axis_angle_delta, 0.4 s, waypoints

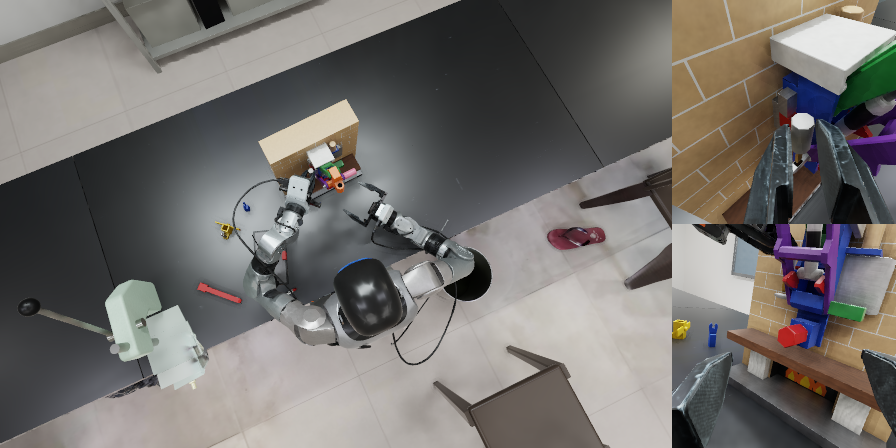R 287 -98 122, 75 61 24, 58 -79 20, 81. L 370 -6 210, 72 -64 -27, -67 -74 -1, 13. Camera 17 69 1189, 20 -8 -98, -41 -91 -1

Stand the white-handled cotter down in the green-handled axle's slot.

right position: 0.0 0.0 0.0; rotation: -0.86 0.05 -0.50 0.1; gripper: 8.2
left position: -0.1 0.0 -1.1; rotation: 0.98 0.13 -0.17 0.4; gripper: 0.0
